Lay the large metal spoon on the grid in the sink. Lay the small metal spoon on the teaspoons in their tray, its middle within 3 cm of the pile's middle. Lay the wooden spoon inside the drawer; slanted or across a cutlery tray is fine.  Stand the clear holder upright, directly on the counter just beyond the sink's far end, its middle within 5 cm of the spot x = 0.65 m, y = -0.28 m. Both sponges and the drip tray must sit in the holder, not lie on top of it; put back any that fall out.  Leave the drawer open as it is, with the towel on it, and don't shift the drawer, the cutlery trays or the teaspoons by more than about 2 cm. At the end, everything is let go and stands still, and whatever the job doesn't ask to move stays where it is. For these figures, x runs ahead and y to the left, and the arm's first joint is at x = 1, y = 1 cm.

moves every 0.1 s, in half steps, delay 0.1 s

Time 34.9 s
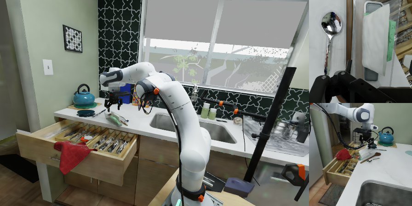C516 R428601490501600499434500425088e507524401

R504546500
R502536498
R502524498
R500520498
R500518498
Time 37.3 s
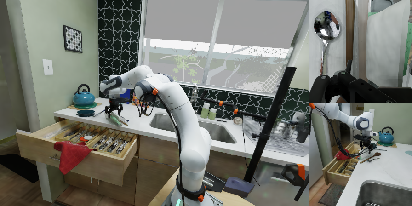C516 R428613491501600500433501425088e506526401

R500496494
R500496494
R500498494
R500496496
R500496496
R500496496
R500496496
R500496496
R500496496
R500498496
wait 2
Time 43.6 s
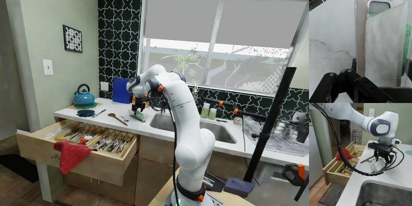C516 R475613520500600499433500426076e519522411

R500502504
R500502504
R500502504
R500502504
R498502502
R498502502
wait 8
R498502500500500500514
R498502500500500500514
R498502500500500500514
R500502500500500500508
R498496498
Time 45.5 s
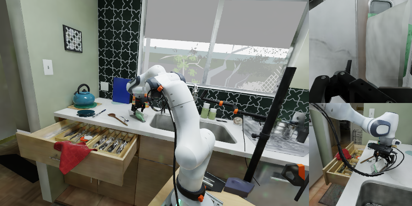C516 R475614520501600500433500426089e519522411

R498492498
R498490496
R498490496
R498490496
R500490496
R500490496
R500462496
R500432496
R496392494
R495362486498500502500
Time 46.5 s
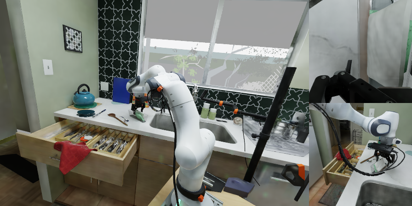C516 R474611522500600501433501425089e519522411

R469386475
R445424466498502502500
R426466459
R433492461498504498500
R427506463498506498500
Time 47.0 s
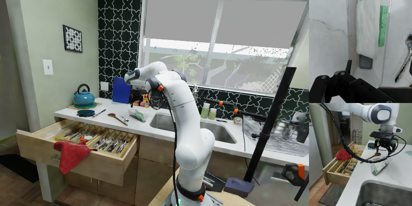C516 R466597520497600502435500424089e519521409

R425510467498506498500
R417510471500506500500
R431506477
R429508477
R423512479502506502500
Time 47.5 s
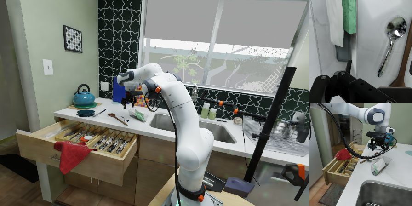C516 R452600514497600502434500425089e514524409

R417514479502506502500
R427512481502506502500
R435514483502506502500
R444514488502506502500
R452512488502506502500
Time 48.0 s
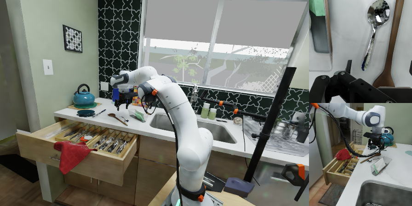C516 R439604511496600503434500425089e509528409

R458508488500506502500
R464504489
R470500491
R474498491
R476498491
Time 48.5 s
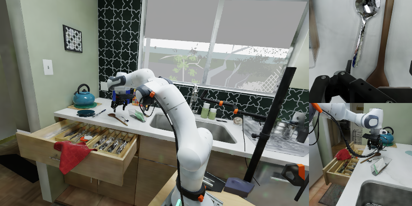C516 R433608510496600504433500425089e507532410

R476498489
R476498489500506502500
R480496489
R486494491
R490490492
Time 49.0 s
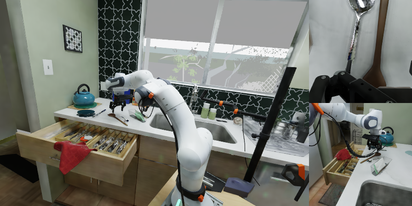C516 R430609509495600504433500426089e505533410

R492490494
R494488494
R494490494
R494490494
R494490494
R494490494
R494490494
R494490494
R496490494
R498492494
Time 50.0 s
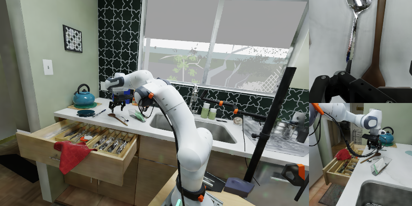C516 R429609509495600505432500427089e505534410

R502494494
R504496496
R504496496
R504496496
R504496496
R504496496
R504498496
R506498496
R506498496
R506498496
R506498496
R506498496
R506498496
R506504496500500498460
R506510496500500498460
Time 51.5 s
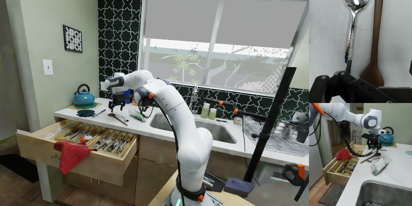C516 R428608509494600505431500427087e505534410

R504512496500500498460
R504518498500500498466
R504520500500500498476
R504522502500500498486
R504524504
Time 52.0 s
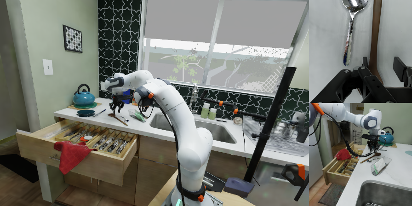C516 R428610508495600504431499427043e505534410

R502526504
R502524506
R500526506
R498526508
R498524510
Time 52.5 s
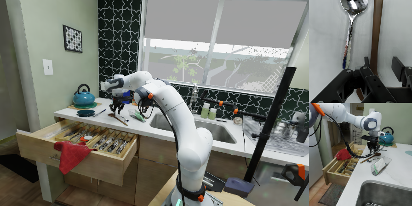C516 R428612507496600503431499427041e505535410

R498526510
R498526510
R498526510
R498526510
R498526510
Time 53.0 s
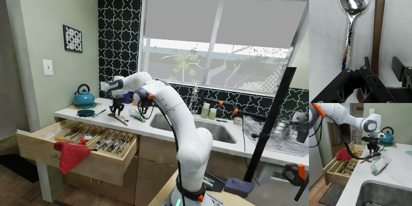C516 R428616508496600503431499427041e504535411

R498524508
R498526508
R498526508
R498524508
R496526510
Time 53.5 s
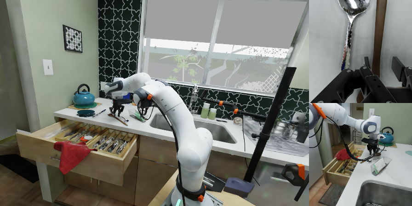C516 R428619508496600503431500427041e504536411

R496526510
R496526510
R496524508
R498522508
R498522508
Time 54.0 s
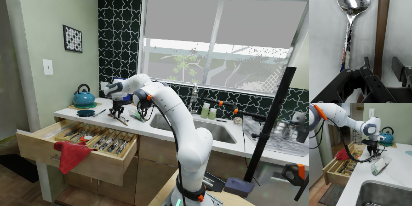C516 R428622508497600503431500427041e503537411

R498520508
R496520508
R496522508
R496524508
R496528508
R500500500500500500500
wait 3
R500500500500500500460
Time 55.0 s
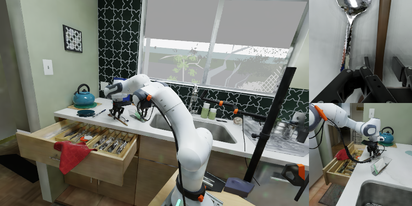C516 R428623508497600503431500427041e503537411

R500498500500500500460
R500498500500500500461
R500500498500500500472
R500502498500500500481
R500502498500500500484
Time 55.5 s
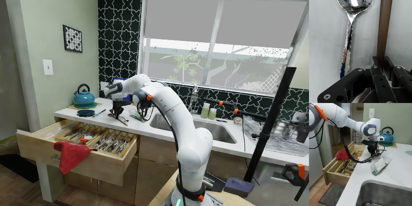C516 R428622508497600504431500427015e503537411

R499486474500498500485
R496470450500496500485
R495458424
R496452404500494500490
R502450396502494500490
R506460392502494500490
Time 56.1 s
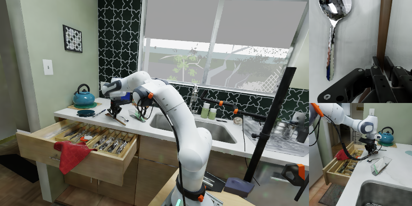C516 R425618500496600502433499426015e504532407

R512472392504494500490
R514480392504494500490
R517488417
R517494417
R515496417504496500490
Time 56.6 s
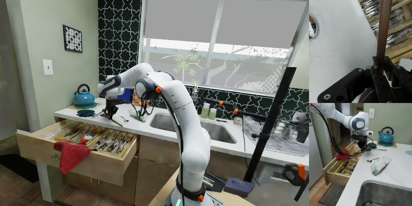C516 R422613482496600502436499423015e508521396

R512498408
R511498424
R509504420504496502490
R511514418504494502490
R509522410504494502490
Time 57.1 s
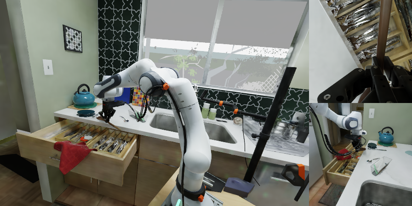C516 R422614467496600502438499422015e511515389

R511518428504496502490
R510534438506494502490
R512550448506494502490
R512568450506494502490
R511558462504496502490
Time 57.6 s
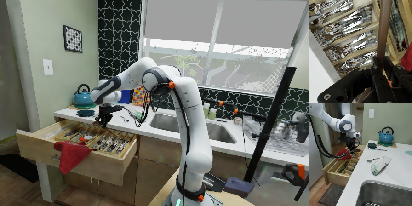C516 R421620454496600502440499420015e513513385

R511566476504496502490
R508574490504494502490
R506588498504494502490
R502576502504494502490
R500584504504494502490
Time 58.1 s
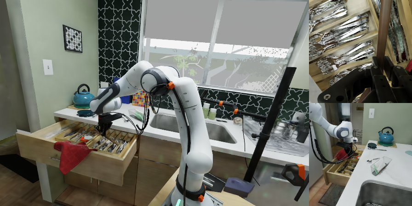C516 R422633449496600503442500418015e511514385

R498584508502494504490
R498582508502492504490
R500560510502494504490
R500554510502494504490
R498544510500494504490
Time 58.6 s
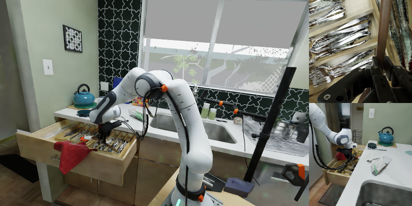C516 R422647449497600504444501417015e506519386

R498542510500494506490
R500538510500496506490
R500532512502496504490
R500528510502496504490
R498524510502496504490
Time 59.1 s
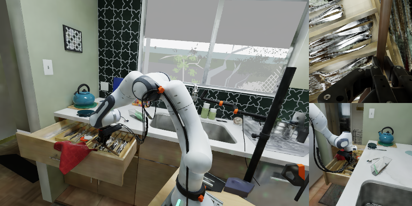C516 R422653449496600503445501416015e503521388

R498524510502496504490
R498524510502496504490
R498524510502496504490
R498520510502496504490
R498514512502496504490
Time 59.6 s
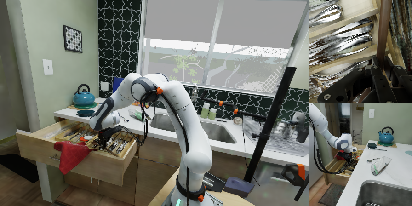C516 R422657448497600503446501416015e502523388

R498508512
R498504512
R498504512
R498504512
R500504510
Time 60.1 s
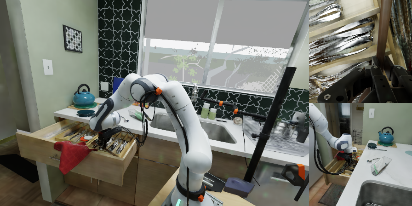C516 R422657449496600504446501416015e501524388

R500504508
R500504506
R500504504
R500504502
hold
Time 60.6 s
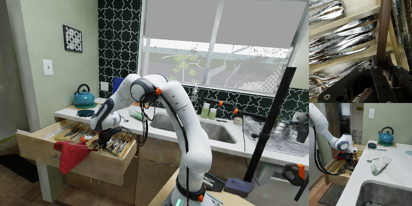C516 R422658450495600504447501415015e501524389

hold
R500502500500500502521
R500502500500500502521
R500502502500500502521
R502502500500500500512
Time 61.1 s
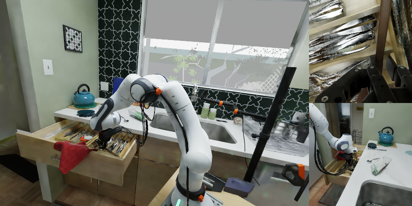C516 R422658450494600504447500415028e501524389

R506478506500502500500
R508452512502504502500
R511416520502508502500
R517382529504512504500
R525358529504516502500
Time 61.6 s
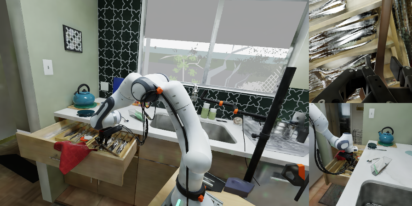C516 R421653452492600505446500416036e503522388

R533344527504518500500
R539344530504518500500
R541348534504518500500
R548366550504520500500
R554380566506522500500
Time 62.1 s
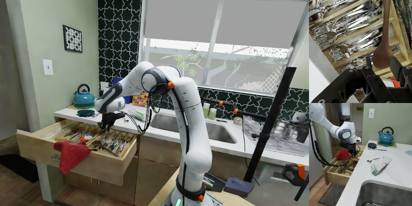C516 R423627461487599509438499421036e514513386

R555410576504520498500
R555436580504518498500
R551454580504516496500
R549470582504514496500
R547478584502514496500
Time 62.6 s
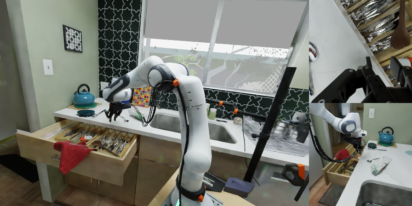C516 R431612476485598513430499428036e520509387

R543484586502512496500
R541488590502510498500
R537490591502510498500
R533492587500510498500
R524494565500508498500
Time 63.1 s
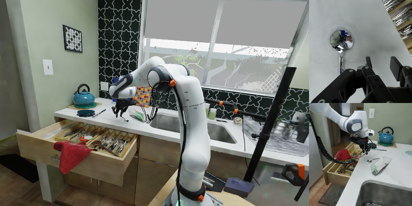C516 R439609491485597517425500434036e521510391

R518496555500506498500
R514496547
R514496543498504498500
R515496539
R515496535498504496500
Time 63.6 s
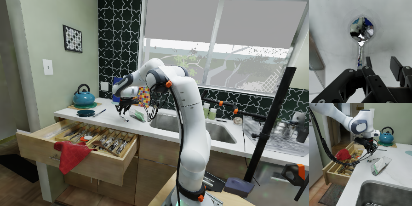C516 R442608501484597519423499436036e519513395

R511496528
R509496524
R507496522498502498500
R509496522
R511496520
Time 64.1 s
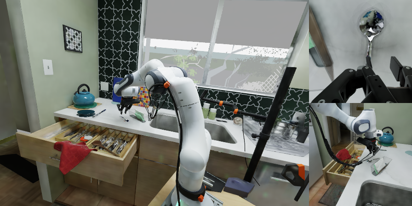C516 R444607506484597519422499438036e518514397

R509498514
R506498508
R504498504
hold
hold
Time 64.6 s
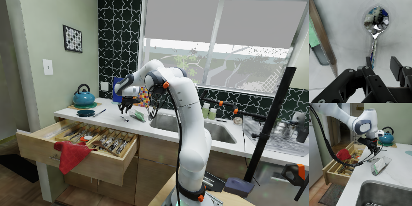C516 R444607508484597520422499438036e518515398

hold
hold
hold
hold
hold
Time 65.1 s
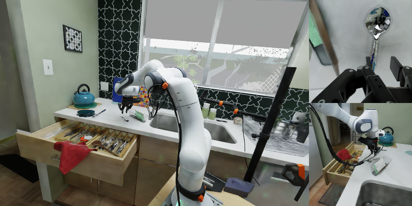C516 R445607508485597518422500438036e518515398

R498502496
R498500496
hold
hold
hold
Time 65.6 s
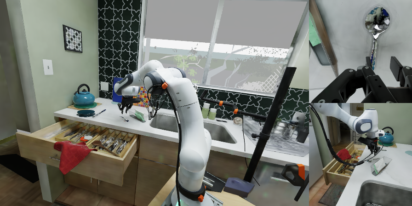C516 R445607508485597518422500438036e517516398

hold
R500524500502506500500
R500542502502508500500
R498552502502508500500
R498556506502508502500
R496550508502506502500
R496540508502506502500
R498532508504504502500
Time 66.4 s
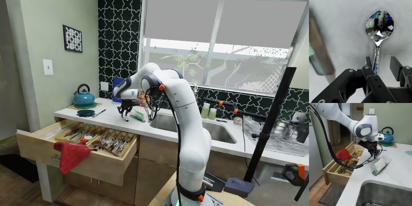C516 R444615508487598518420500439036e514518400

R496520506504504502500
R496516506504504504500
R494516506
R494518506
R494522506
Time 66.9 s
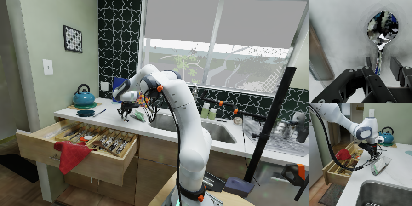C516 R444619509487598518420501440036e513520400

R496520504
R496514504
R496508502
R494504502
R494502502
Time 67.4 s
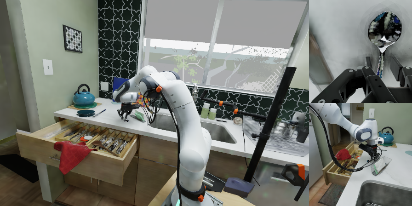C516 R444622510488598518420501441036e512521401

R494502502
R494502502
R494502502
R496502500
hold
R504502498
R504502498
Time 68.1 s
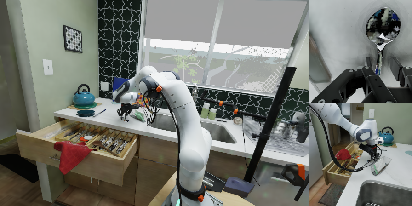C516 R443622510486597520420501440036e512521401

R504500498
R504500498
R504500498
R504500498
R504500498
R504500496
R502500496
R502498496
R502498496
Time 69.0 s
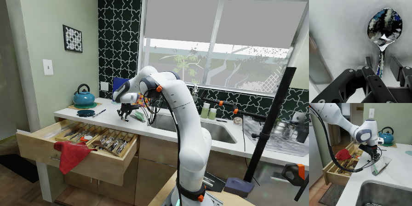C516 R443622510486597520419500441036e512521401

R502496496
R502496496
R502496496
R502496496
R502496496
R502496496500500500464
R502496496500500500464
R502496496500500500467
R502496496500500500477
R502496496500498500487
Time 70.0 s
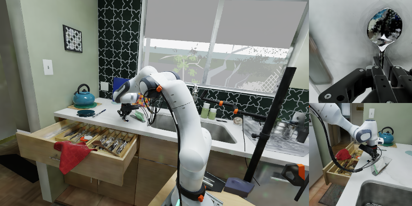C516 R443622510486597520419500441010e512521401

R502496496500498500491
R502496498500498500491
R502496498500498498491
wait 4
R505484478500506498491
R506468454502514500491
